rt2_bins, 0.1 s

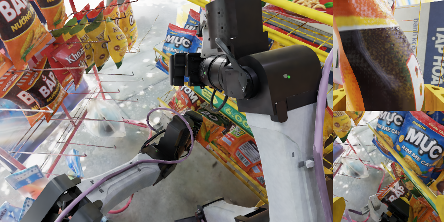R 253 -141 989, 81 -4 -58, -9 -99 -7, 94. L 281 -163 725, 68 -61 -41, 25 -33 91, 65. Camera -81 12 1272, 62 -14 -77, -21 -98 1

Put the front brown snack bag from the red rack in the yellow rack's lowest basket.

0 128 128 128 128 128 128 0 129 123 123 129 131 128 87
